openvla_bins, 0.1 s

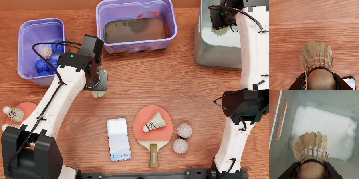R 294 -229 767, 18 -7 98, 97 -18 -19, 25. L -137 -18 818, 1 18 98, 100 6 -2, 27. Camera 893, 0 -35 -94

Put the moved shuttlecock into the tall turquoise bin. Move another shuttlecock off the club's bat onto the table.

131 128 139 126 125 133 54 137 124 132 130 130 134 60
